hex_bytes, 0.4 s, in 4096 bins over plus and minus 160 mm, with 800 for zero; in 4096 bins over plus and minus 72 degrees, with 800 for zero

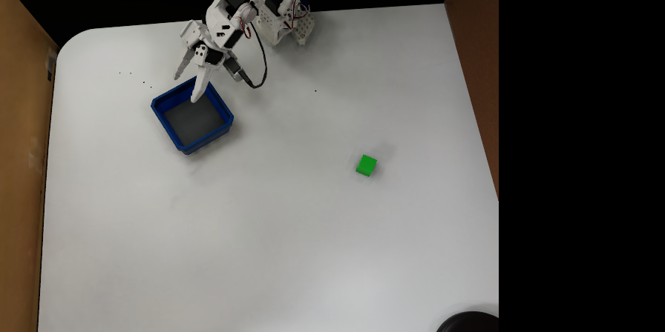R -113 661 393, -61 64 -47, -52 12 84, 50. Camera 749, -1 94 35, 100 1 0

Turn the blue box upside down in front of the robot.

7FF88B83D7A37F375A919
